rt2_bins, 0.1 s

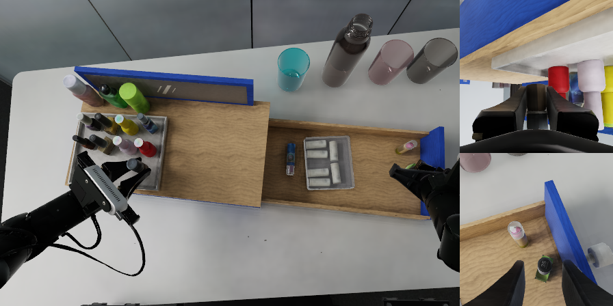R 292 -342 119, 57 -26 -78, -44 -90 -2, 29. L 314 215 158, 55 -65 -52, 77 64 1, 21. Camera 196 -1 780, 22 6 -97, -4 -100 -7

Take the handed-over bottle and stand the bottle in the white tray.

0 128 128 128 128 128 128 182 128 128 128 127 128 127 216
